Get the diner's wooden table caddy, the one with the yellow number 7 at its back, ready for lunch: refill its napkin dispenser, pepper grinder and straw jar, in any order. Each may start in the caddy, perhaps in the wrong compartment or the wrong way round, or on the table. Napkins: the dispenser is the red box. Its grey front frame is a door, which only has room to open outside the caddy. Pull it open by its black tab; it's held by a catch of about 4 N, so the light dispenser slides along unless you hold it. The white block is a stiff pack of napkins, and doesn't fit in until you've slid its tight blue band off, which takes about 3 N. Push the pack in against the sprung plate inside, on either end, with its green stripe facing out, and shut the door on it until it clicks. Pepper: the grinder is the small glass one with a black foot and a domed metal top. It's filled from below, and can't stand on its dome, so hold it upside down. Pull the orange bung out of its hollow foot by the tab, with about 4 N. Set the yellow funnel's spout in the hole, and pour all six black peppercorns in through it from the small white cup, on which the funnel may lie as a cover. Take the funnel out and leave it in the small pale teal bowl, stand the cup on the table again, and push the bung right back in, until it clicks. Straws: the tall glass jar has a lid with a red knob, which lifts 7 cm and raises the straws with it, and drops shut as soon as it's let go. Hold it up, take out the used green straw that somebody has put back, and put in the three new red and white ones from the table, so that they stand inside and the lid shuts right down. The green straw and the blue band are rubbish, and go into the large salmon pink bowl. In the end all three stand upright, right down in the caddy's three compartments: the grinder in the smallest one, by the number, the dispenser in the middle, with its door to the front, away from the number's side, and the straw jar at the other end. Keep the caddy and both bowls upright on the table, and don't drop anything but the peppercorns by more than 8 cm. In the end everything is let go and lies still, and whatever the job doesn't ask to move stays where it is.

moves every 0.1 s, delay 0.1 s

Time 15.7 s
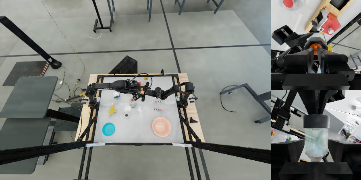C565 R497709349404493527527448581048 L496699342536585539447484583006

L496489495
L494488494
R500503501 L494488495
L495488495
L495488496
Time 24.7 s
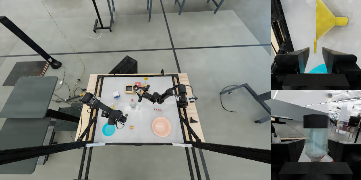C565 R497712351415486551553484583048 L430746293450586511585551486028

L495509501
L496508501
L497506501
L498504500
L499502500499500500472
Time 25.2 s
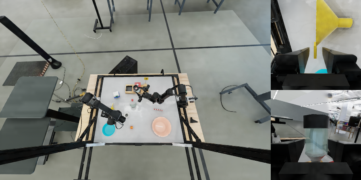C565 R497712351415486551553484583048 L427750294450586511585551485028

L500500500499500500472
L500500500500500500485
hold
L500500500500500500495
L500500500500500500495
L500485500
L499470500
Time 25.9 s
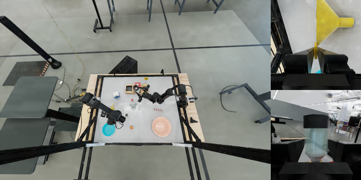C565 R497712351415486551553484583048 L427749294450586510585551485006

L500477500
L500493500
hold
hold
hold
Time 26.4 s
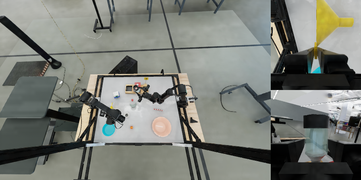C565 R497712351415486551553484583048 L427743293450586510585551485006

L501500501500499499495
L504501502501497497495
L509502503502495493495
L515502504503492489495
L520502506504488485495
L524501507504485482495
L528500508504482479495
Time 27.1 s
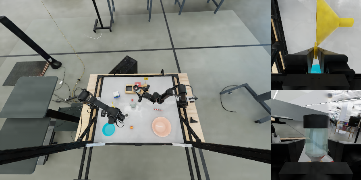C565 R497712351415486551553484583048 L433744295464593509593536499006

L531497510503479477495
L535494512502476474495
L538490514501473472495
L540485516500470470495
L540478518497468469495
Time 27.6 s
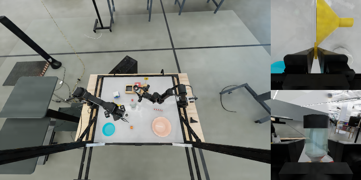C565 R497712351415486551553484583048 L450742301503600507592494539006

L539473520495466468495
L537467524492465467495
L534463526490465466495
L530457529487465464495
L524454530485466464495
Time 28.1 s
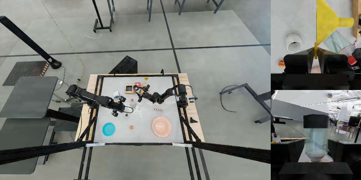C565 R497712351415486551553484583048 L468727312551585515540461583006

L518451531483467464495
L511449532481468464495
L504449533480471464495
L498451533480473464495
L493453531480476466495
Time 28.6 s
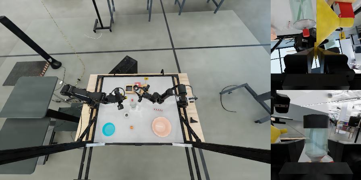C565 R497712351415486551553484583048 L475704328581549534469487594006

L489456530481479467495
L486460527482482469495
L484466524484484471495
L483470521486487474495
L483475518488490478495
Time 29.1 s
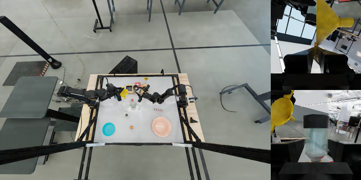C565 R497712351415486551553484583048 L470684341583516553445537575006

L485481514490492482495
L489487510492494487495
L493492506496496492495
L497496502499499497495
hold
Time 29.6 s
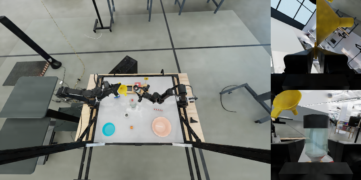C565 R497712351415486551553484583048 L465677346579504561449559563006

hold
hold
hold
L501499501498499499495
L505499502496498495495
L510499504492498490495
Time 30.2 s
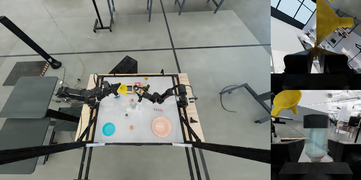C565 R497712351415486551553484583048 L465676346579503561450560562006

L514500506489497486495
L517502508486496483495
L519503509484495479495
L519504510482495477495
L518507511482495476495
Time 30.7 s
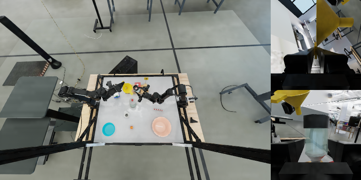C565 R497712351415486551553484583048 L473677350574496567467584543006

L517508512482495475495
L514510513483496475495
L512510512485497476495
L509511510487498479495
L506510509489498482495
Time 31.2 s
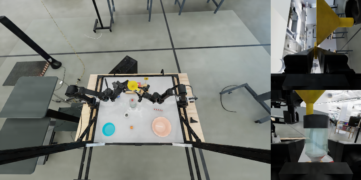C565 R497712351415486551553484583048 L480682356565487575504599514006

L504508507492498486495
L503505505495499492495
L501502502498500497495
hold
hold
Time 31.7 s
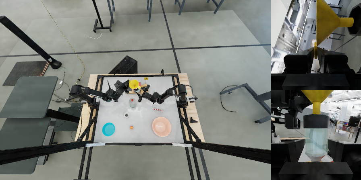C565 R497712351415486551553484583048 L482684358561484578520598504006

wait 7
L501501500
L501503500499501499495
L502504500499501498495
L502505500
L502504500
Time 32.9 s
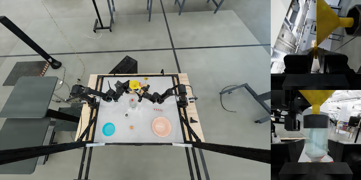C565 R497712351415486551553484583048 L482686358561484577521598503006

L500504500
L500505500
L501505500
L501504500
L501503500
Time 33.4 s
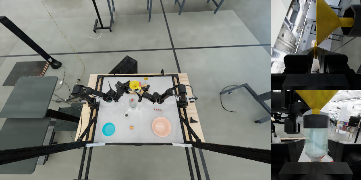C565 R497712351415486551553484583048 L483688358561484577522598503006

L501504500
L501504500
L501504500
L500504501
L500504501
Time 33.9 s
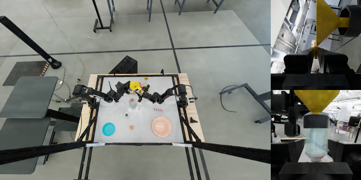C565 R497712351415486551553484583048 L483690358561484577521598503006

L501504500
L501505500
L501505500
L501503500
L501503500
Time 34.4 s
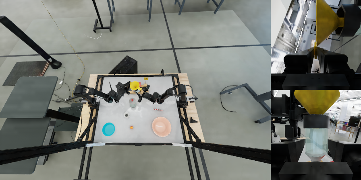C565 R497712351415486551553484583048 L483692359561484578521598503006

L501504500
L501505500
L500504500
L500504500
L501504500
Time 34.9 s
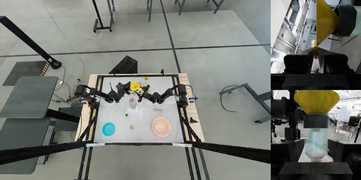C565 R497712351415486551553484583048 L484693359561484577522598503006

L501505500
L501503500
hold
hold
hold
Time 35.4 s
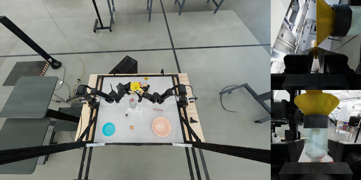C565 R497712351415486551553484583048 L484695359561484577521598503006

hold
L500501500499500500523
L500500500500500500523
L500500500500500500518
hold
hold
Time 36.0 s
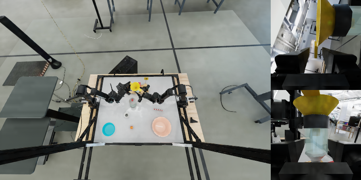C565 R497712351415486551553484583048 L484695359561484578521598503028

hold
hold
L496501496
L493502491
L491503488
L491503488
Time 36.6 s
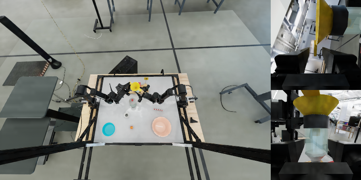C565 R497712351415486551553484583048 L482695356561484577521598503028

L491504489
L494502493
L495486490502502507500
L495470484504505513500
L495463480505506516540
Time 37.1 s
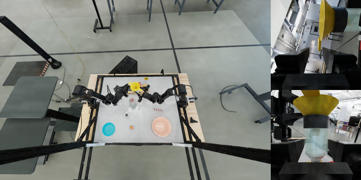C565 R497712351415486551553484583048 L479692351563486576517599504028

L495463480504507516540
L496477488502504510535
L498494496501501504516
L500501500500500500506
hold
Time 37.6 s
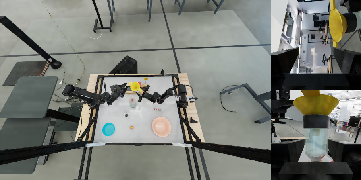C565 R497712351415486551553484583048 L478681344571494570499600508076

hold
L504508493502502504500
L513531472507507517500
L520563445515514533500
L516589424524520545500
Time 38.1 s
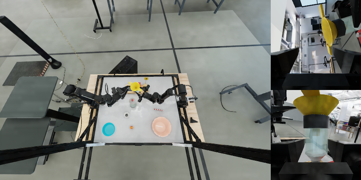C565 R497712351415486551553484583048 L481689337576501565485598515076

L500604413532525551500
L479605414539529552500
L462598427543530548500
L455582447542528539500
L459560466535522529500
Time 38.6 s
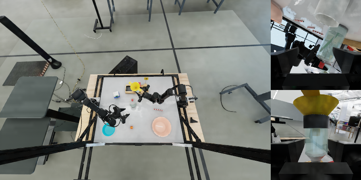C565 R497712351415486551553484583048 L473737298583539540447533578076

L472535484522514517500
L489513495509506507500
L498503499
hold
hold
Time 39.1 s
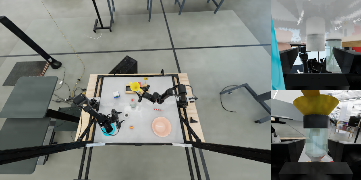C565 R497712351415486551553484583048 L464749292580547537459499591076

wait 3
L503502500
L506503499
L510504501
L512505503
L513506505
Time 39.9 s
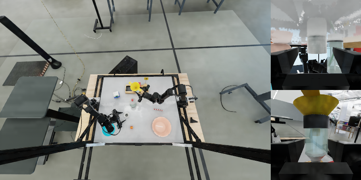C565 R497712351415486551553484583048 L466750292580547537459500591076

L512506505
L512506506
L512507506500500499500
L508505504
L504502502
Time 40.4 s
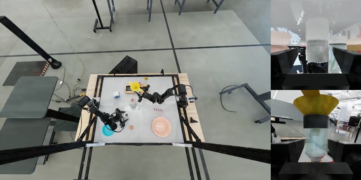C565 R497712351415486551553484583048 L472754295581547537459500591076

L502501500501500500460
L501500500500500500460
L500500500500500500460
L500500500500500500460
L500499500500500500460
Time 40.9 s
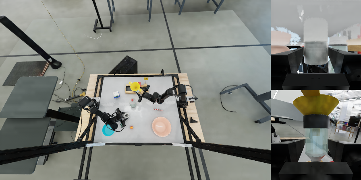C565 R497712351415486551553484583048 L473754295581547537459500591052

L500499500500500500460
L499477500
L499454500
L499443502
L499443501
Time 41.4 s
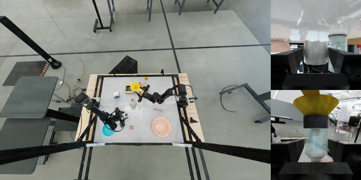C565 R497712351415486551553484583048 L473743295580547537459500591052

L500466501
L500489501
hold
hold
L503497501499499500490
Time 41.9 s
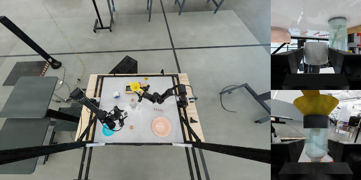C565 R497712351415486551553484583048 L473732295581547537459500591052

L511490504494497499490
L524478510488493497490
L534467517483489496490
L539457527480486494490
L540448537477484492490
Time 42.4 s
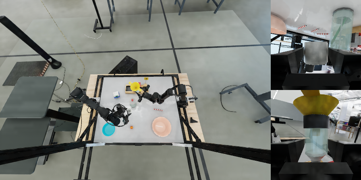C565 R497712351415486551553484583048 L484722300578550538448517584052

L537441545476484491490
L530436552477484490490
L521436555479485489490
L512440553481486489490
L504448547484488490490
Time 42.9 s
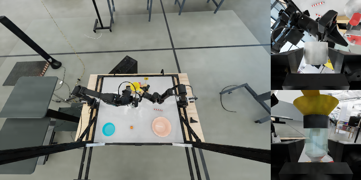C565 R497712351415486551553484583048 L500693325575553540434554552052

L500461535488492492490
L498476521493495495490
L499490508497498498490
L500498501
hold
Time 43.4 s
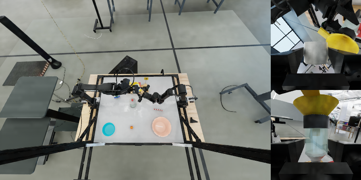C565 R497712351415486551553484583048 L500679337575551541435568535052

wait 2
L504502502
L508503504
L510503504
L509503504
L507503503
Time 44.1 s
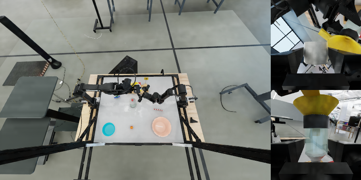C565 R497712351415486551553484583048 L503681339575552541435568535052

L503500501494501494490
L501499500488501490490
L500499500485500488490
L500499500484500488490
L499500501484501488490
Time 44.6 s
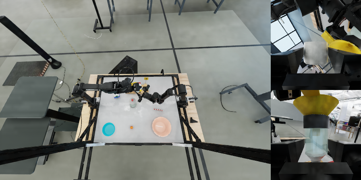C565 R497712351415486551553484583048 L504681339582547533444580523052

L499499501484501487490
L498499502485500487490
L498500502485500488490
L498501502485501489490
L498501502486501489490
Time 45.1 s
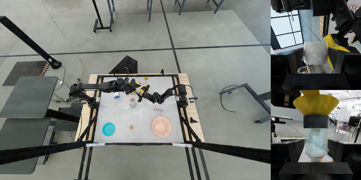C565 R497712351415486551553484583048 L503682341590537522463593499052

L498501502487501490490
L498501502488500490490
L498499502489500491490
L498498501490501492490
L498496501490501492490
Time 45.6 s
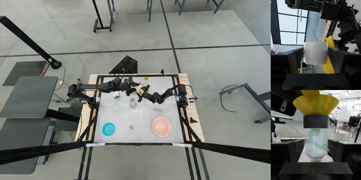C565 R497712351415486551553484583048 L503682342596525516479595478052

L498497502490500493490
L498497502490500493490
L498498502490501492490
L498497502490501491490
L498497503489500491490
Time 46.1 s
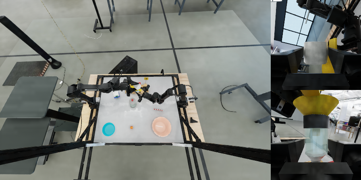C565 R497712351415486551553484583048 L502681343598514513491592462052

L497497503488500491490
L497499503488501491490
L498499503489501492490
L498498502490501492490
L498499502492500493490
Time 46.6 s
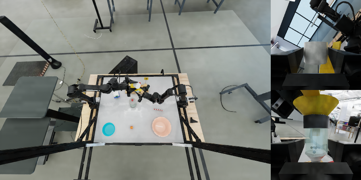C565 R497712351415486551553484583048 L501680345599501511505583445052

L498500501493500495490
L499501501496500498490
hold
hold
hold
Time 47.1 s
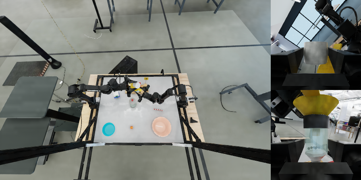C565 R497712351415486551553484583048 L500680345599497511510578438052

hold
hold
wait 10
L497485494504499505490
L493471487508499510490
L491461483510499512490
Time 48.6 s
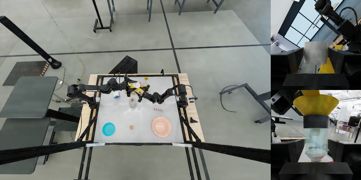C565 R497712351415486551553484583048 L499677343599501512506580441052

L491462484509499512490
L490463485509499512490
L489463485509499512490
L493478491506499507490
L498492497502499502490
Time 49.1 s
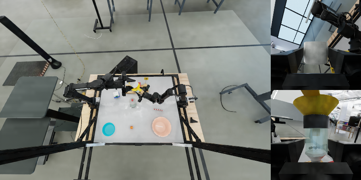C565 R497712351415486551553484583048 L495659336597519514490589455052

L501502500
hold
hold
L502505498501500502490
L509523492505500506490
L517547482512501513490
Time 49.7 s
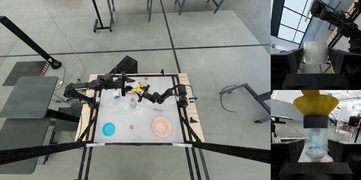C565 R497712351415486551553484583048 L496659335597521515487589457052

L521572471519502519490
L517589462526503523490
L508601455532506527490
L495606451538509529490
L481604452543511528490
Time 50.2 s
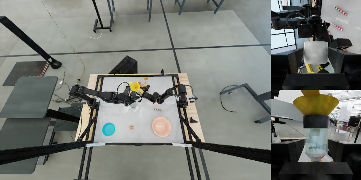C565 R497712351415486551553484583048 L501700317585548522451587498052

L468597457547514526490
L459585465548516524490
L455570473546517521490
L456553482542515517490
L461540489537514513490
